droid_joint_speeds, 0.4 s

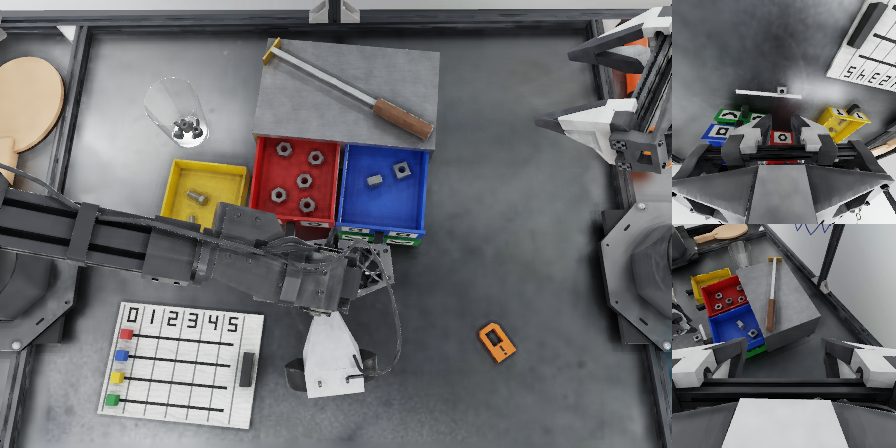R joints -29 -49 47 -3 40 2, 141 -220 265, 40 68 -62, 87 -50 1, 76. L joints -7 24 -2 15 73 71, -2 23 73, 25 4 -97, -12 99 1, 31. Camera -127 -1 688, 29 1 -96, 0 -100 -1

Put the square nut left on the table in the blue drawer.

[0.00, 0.00, 0.00, 0.00, 0.00, 0.00, 0.06, -0.03, 0.12, 0.03, 0.01, -0.12, -0.12, 0.61]
